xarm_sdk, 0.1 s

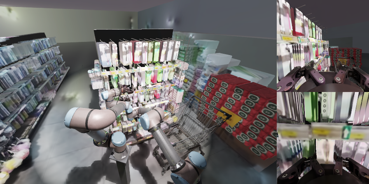R 555 491 1004, 80 56 -23, 58 -82 1, 67. L 423 311 1280, 82 -57 -9, -58 -82 -6, 88. Camera -466 0 1823, 81 23 -54, 27 -96 0
right.set_servo_cartesian([554.7, 490.8, 1004.4, 176.6, -76.9, 38.7])
right.set_gripper_position(649)
left.set_servo_cartesian([422.7, 310.9, 1279.6, -148.6, -83.8, -66.5])
left.set_gripper_position(850)

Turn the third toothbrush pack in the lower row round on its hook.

right.set_servo_cartesian([563.2, 495.6, 1002.5, 175.9, -76.8, 39.2])
right.set_gripper_position(263)
left.set_servo_cartesian([422.5, 311.0, 1279.8, -148.7, -83.7, -66.5])
left.set_gripper_position(848)
